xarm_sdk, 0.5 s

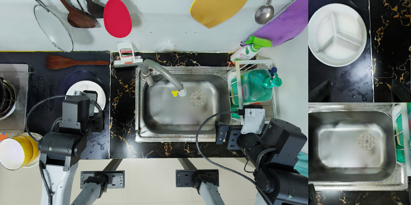R 276 -268 317, 47 2 -88, 0 -100 -2, 98. L 314 214 243, 32 11 -94, -5 -99 -13, 65. Camera 301 0 873, 8 -2 -100, -1 -100 2
right.set_servo_cartesian([276.4, -267.6, 317.1, -178.6, -28.1, -0.5])
right.set_gripper_position(850)
left.set_servo_cartesian([313.7, 213.8, 243.3, -172.1, -18.4, -5.4])
left.set_gripper_position(560)

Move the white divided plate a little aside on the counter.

left.set_servo_cartesian([347.6, 183.4, 172.5, -162.3, -11.6, -3.9])
left.set_gripper_position(393)
